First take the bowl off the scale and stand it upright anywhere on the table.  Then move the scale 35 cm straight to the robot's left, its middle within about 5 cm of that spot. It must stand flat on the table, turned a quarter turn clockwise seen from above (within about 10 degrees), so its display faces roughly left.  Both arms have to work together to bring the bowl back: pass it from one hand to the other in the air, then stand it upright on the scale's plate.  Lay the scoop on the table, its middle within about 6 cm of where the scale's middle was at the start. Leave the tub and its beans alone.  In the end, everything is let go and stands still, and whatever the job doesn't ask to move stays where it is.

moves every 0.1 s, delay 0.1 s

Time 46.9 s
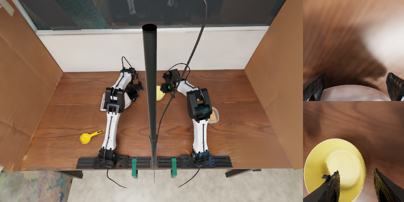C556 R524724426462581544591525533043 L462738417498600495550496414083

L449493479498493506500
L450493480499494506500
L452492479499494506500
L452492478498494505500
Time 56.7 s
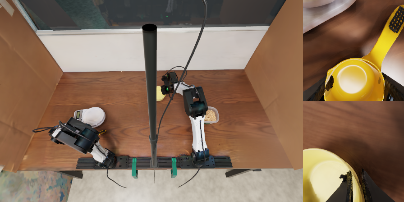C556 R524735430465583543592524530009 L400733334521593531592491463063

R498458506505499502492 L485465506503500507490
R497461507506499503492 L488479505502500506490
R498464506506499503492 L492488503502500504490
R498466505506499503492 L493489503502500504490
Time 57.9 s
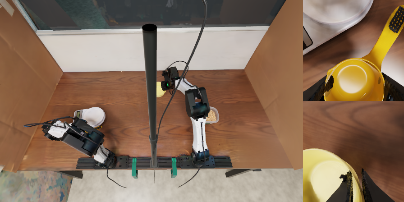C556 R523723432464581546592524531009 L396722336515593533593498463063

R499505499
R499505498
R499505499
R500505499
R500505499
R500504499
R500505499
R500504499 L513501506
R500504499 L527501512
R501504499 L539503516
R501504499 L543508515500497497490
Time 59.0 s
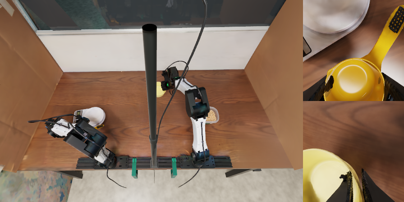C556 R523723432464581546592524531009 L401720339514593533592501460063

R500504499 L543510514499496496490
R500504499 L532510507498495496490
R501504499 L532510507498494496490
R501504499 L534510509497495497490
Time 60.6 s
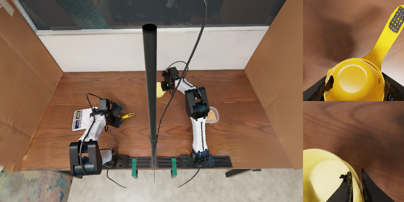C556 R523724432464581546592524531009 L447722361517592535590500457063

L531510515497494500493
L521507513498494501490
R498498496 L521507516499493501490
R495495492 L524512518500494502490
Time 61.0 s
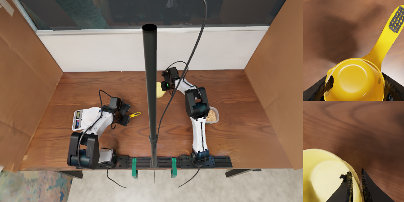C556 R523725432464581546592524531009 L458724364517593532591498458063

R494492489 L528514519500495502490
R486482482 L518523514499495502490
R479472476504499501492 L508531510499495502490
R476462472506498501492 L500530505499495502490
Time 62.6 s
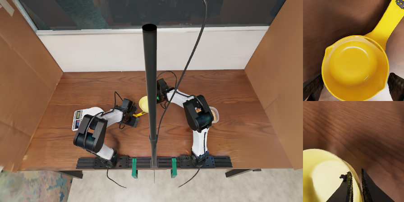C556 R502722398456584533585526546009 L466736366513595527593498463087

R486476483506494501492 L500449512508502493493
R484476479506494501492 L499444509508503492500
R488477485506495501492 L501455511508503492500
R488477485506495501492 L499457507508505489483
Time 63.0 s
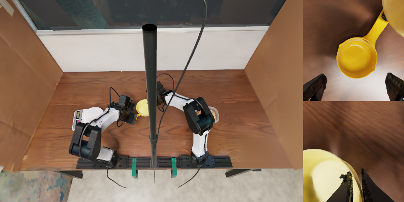C556 R497721391454584530582526551009 L465724367516594530593497462081

R486478481506494502492 L494455501507507486483
R485479479505493502492 L494451501508508485492
R484478480505493502492 L498449504511510483483
R487478483506494502492 L501454502510511484483
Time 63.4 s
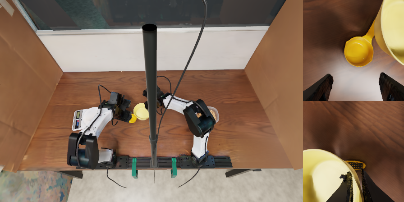C556 R493720384452583527578526557009 L461715365526591532591488461060

R489479484505495502492 L502459500509511485492
R490479487505496502492 L503461502510510487500
R493479493505497502492 L504467503509508489500
R495480494505498502492 L508473505509507492500
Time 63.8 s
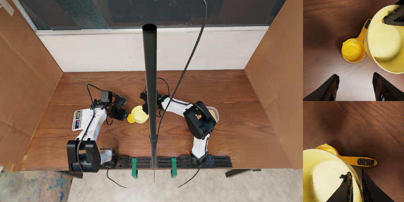C556 R489719379451583525575526561009 L460707364538586533587478456048

R496481495505498502492 L512477506508506494500
R496481495505498501492 L512480507507504495500
R496480496505498502492 L512480508507503495500
R496480497505498502492 L514480509507503495500
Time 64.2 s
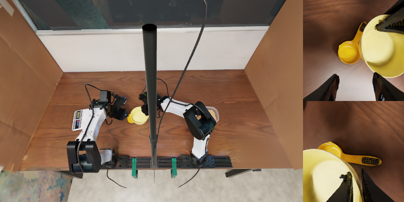C556 R488719377450583524574526562009 L461706364543584533585476453048

R497480496505498502492 L514480508506502495500
R497481497505499502492 L512481507506502495500
R498481498505499502492 L509482507505501496500
R499481500505499502492 L507482507505501496500
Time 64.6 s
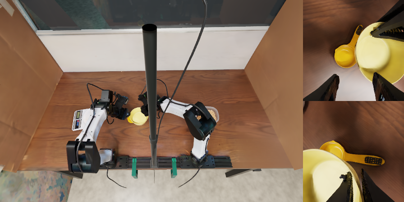C556 R487719376450583523573526563009 L464705365544583533584475452048

R500481501505499502492 L506483506505501497500
R500481500505500502492 L505483507505502497500
R499481500505500502492 L505483506505502497500
R499483501505500501492 L504483507506502497500
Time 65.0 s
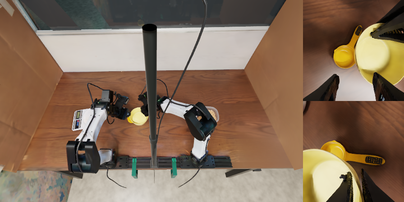C556 R487718376449583524572526564009 L464704365545583534584475452048

R500491501 L504487504504501497500
R501497502 L503492502503501498500
L501493501
L500496501
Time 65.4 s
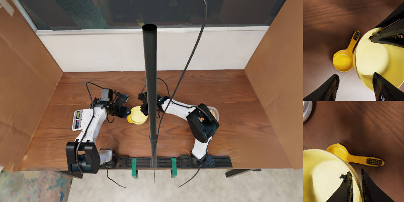C556 R487714376448581526572525564009 L465701366547581536583474450048

L500498501
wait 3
R499498501
R498498501
R498498501
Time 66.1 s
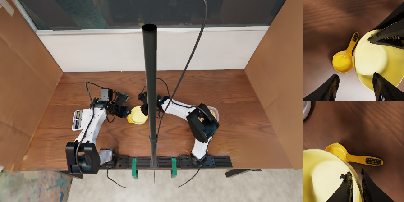C556 R487715376449582526572525565009 L466700366548580536582474449048

R498498501 L508510503
R498498501 L514518506
R499498501 L513523501497499501500
R499498501 L509534496492498502500
L507536497491497502500
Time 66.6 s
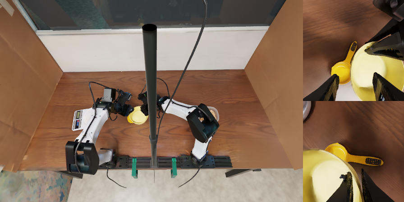C556 R487715376449582526572525565009 L470700371549576542581477446048

L506535497491497502500
L504533495491497502500
L502529494492498502500
L501526493493498502500
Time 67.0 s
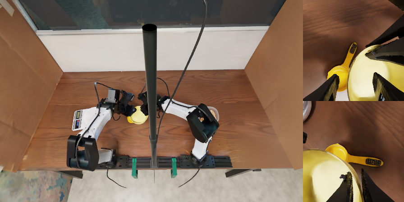C556 R487714376448581527572525565009 L473705373549577541581476446048

L501526493493498502490
L501526494493498503490
L501528494492498503495
L501528494493498503500
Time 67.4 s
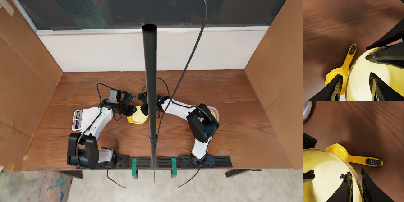C556 R487714376448581527572525565009 L475706374549577541581476447039

L499526492493498502485
L498523491493499502485
L497521491493499503493
L497520491493499502500
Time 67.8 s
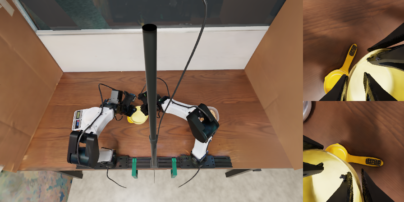C556 R487714376448581527572525565009 L475708374549577541581476447025

L497519491494499502500
L497519491494499502500
L498516493495499502475
L498510496497499502475
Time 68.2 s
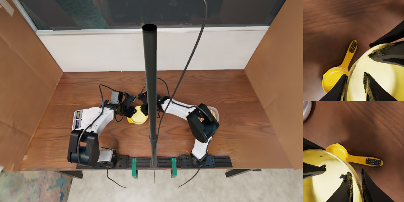C556 R487714376449582526572524565009 L474712373547579539582476449016

R498499502 L502504495497500499493
R498499502 L503503495497500498494
R498499502 L503503496497500498494
R498499501 L503503496497500498494
R498499501 L503503496
R498499501 L503503496
R498499501 L503503496
R498499501 L503503496
R499499501 L503503496
L503502496
L502502496
L502502497
L502501498
R499499501 L502501498
R499498501 L502500499
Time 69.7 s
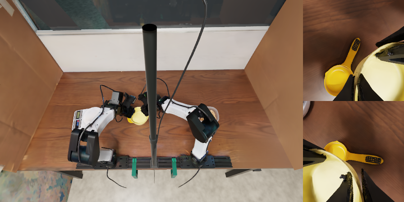C556 R488715375449582525572524565009 L474713373546580538583477449007

R499498501 L502500499
R498498501 L502500499
R499498501 L502500499
R499498502 L502500499
R499498501 L502500499
R499498501 L502500498
R499498501 L502500499
R498498501 L502500499
R498498501500500501530 L502500499
R499498501500500501530 L502500499
R502502499498500499520
R508507496497500496500 L497490507507502503494
R507507496498499497500 L497489509508503503494
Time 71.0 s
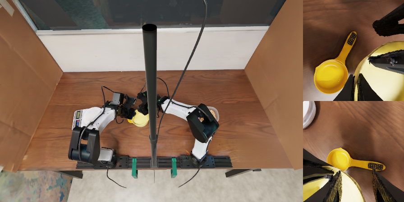C556 R485713376446579528571526565038 L475716370548581532583469454007

R506507497498499497500 L496489509508502504494
R507503496498499497500 L496490509508502503494
R508498495 L495490508507501503494
R509490496 L495493508505499503494
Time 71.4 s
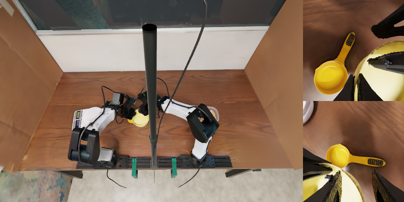C556 R486714375448582525572526564038 L476715370549581533582471450007

R511482496 L495495508503498502494
R514476495503499501500 L481496509502495501494
R517475494503499501500 L468497509502493501494
R513484496 L472498506501494500494
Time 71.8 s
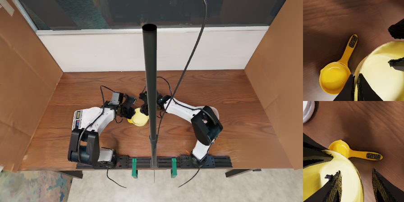C556 R490709373449582526573525564038 L473714371547581536583474450007

R513490495 L471499503500495500494
R514496493 L468500502500495499494
R516494491 L460501503500493499494
R513496492 L470500502500496498494
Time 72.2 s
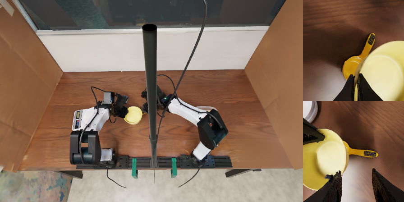C556 R493703372448581528573525564038 L461714373542581541587476458007

R514499490499497499500 L471500501500496498494
R516503488498497499500 L468500503500496497494
R519503486498497499500 L461501504499494497494
R515505487498497499500 L471503503499496497494
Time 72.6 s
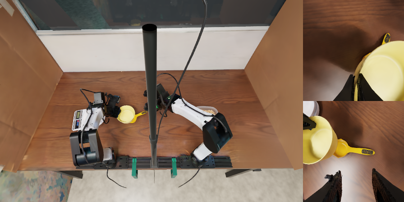C556 R497699371448580529573524564038 L449713374538581545591477465007

R515506487497497498500 L472504503499497497494
R517508486497497498500 L468504503499496497494
R520508485497497498500 L461504504499494497494
R516507487498497499500 L471504502499496497494
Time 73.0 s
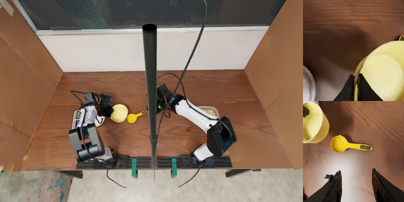C556 R501697369448580529573524564038 L437714376535581548593477471007

R515508487498497499500 L472504502499496497494
R516509485497497499500 L468504503499495497494
R519509484497497498500 L460504504499493496494
R515509486497497499500 L470504502499495496494
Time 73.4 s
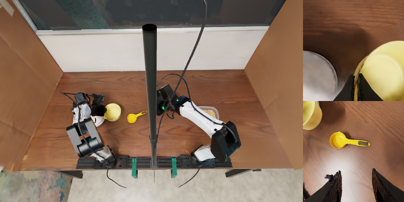C556 R506696366448580530573524564038 L425714377531581550595478478007

R514509487497497499500 L471505502499495496494
R515510486497497498500 L468505502499495496494
R517510485497497498500 L461506503499493496494
R513509487497497499500 L471506502499495496494
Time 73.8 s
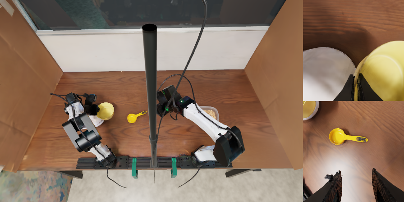C556 R510694364448580530573524564038 L413714378527581552596478484007

R512510488497497499500 L472508501499496496494
R510511488497496499500 L471508500499497496494
R510512488497497499500 L469510500500497496494
R509511489497497499500 L474509500500498496494
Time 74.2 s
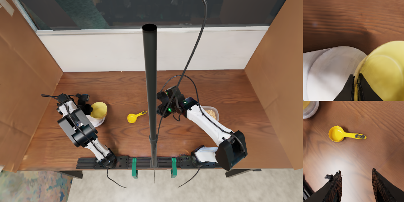C556 R513693363448580530573524564038 L401715379524581553597478489007

R508512490496497498500 L482508500500499495494
R507512490496497498500 L486508500500499495494
R505512491497497499500 L488508499500499495494
R505511492497497499500 L490508499499499495494
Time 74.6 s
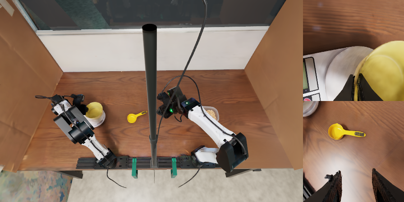C556 R515693361448580530573524564038 L394716379523581554597478491007

R505511492497497499500 L492508499499499495494
R505512492497497499500 L492508499500499495494
R505512492497497499500 L492508498500499495494
R505512492496497499500 L492508498500499495494
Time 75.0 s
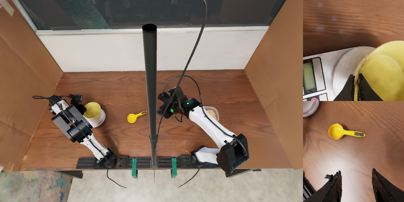C556 R516692361448580530573523564038 L391717379523581554597478491007

R504513492496497499500 L495508498499499495494
R503513492496497499500 L498507498499499495494
R502513493497498499500 L500507498499499495494
R503513493497498499500 L500507498499499495494
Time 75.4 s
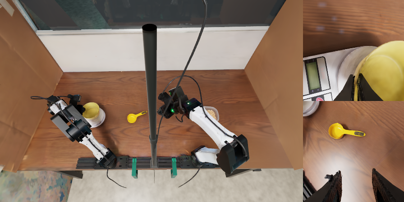C556 R516693361448580529573524564038 L389717379523581554597479491007

R502510494497498499500 L500507498499499495494
R501504497 L500507498499499495494
R500502498 L501506498500499495494
R500502499 L501503499500499497494
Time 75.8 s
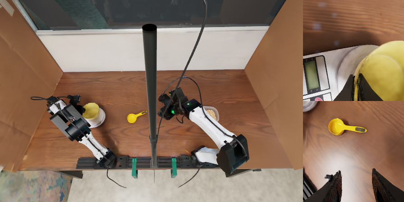C556 R517695359448581527572525565038 L389718379525581553597476491007

R500502499
hold
hold
hold
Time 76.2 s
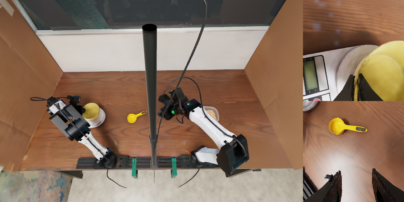C556 R517695359448581526571525565038 L389719379526580554596475491007

L499508498
L498514496
L498517496
L501519495
L505516495
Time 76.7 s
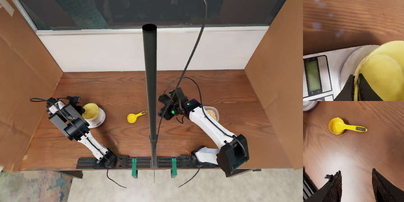C556 R517695359448581526571525565038 L387721379525580555597475492007

L506512495
L505508496499501499530
L504507496499501500530
L504507496499501500520
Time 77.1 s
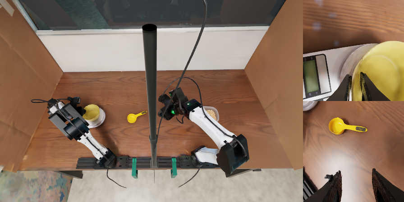C556 R517695359448581526571525565038 L388722379526580554596474492025

L503507496
L502504497
L501502498
L497489493
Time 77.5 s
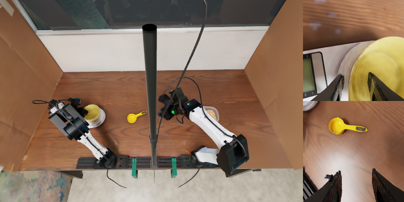C556 R517695359448581526571525565038 L389724378527580554596474492035

L493477486
L492458476
L488439474504500505500
L493429471507501509500
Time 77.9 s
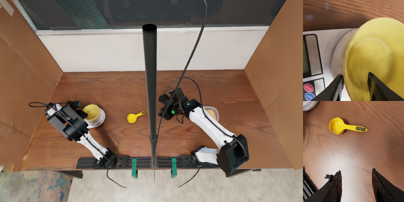C556 R517695359448581526571525565038 L390721370532581549594466495035

L501431468508502510500
L506444472506503508500
L505455478506503507500
L500469490505503507500
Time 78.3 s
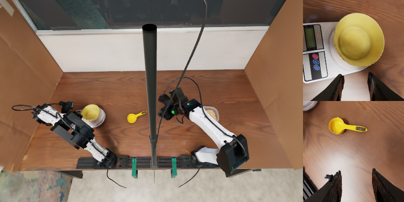C556 R517695359448581526571525565038 L392704358529581551595469495035

L498479497504502506500
L497483502504502506500
L498484502503501505500
L498484502503500504500
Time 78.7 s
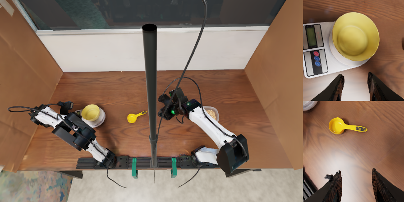C556 R517695359448581526571525565038 L392702356529581552595471493035

L498484502503500504500
L498486502503500504500
L499491501
L500496501
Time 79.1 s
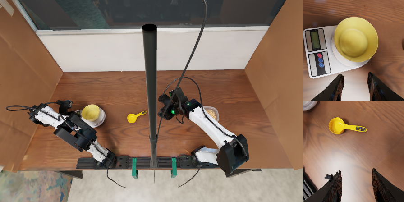C556 R517695359448581526571525565038 L392698356526580553596474492035

L500499500
hold
hold
hold
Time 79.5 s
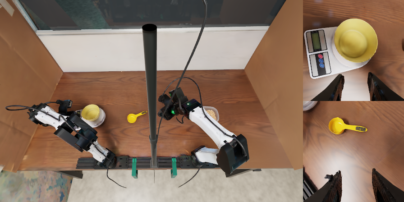C556 R517695359448581526571525565038 L392698356526580554596475491035

hold
hold
hold
hold
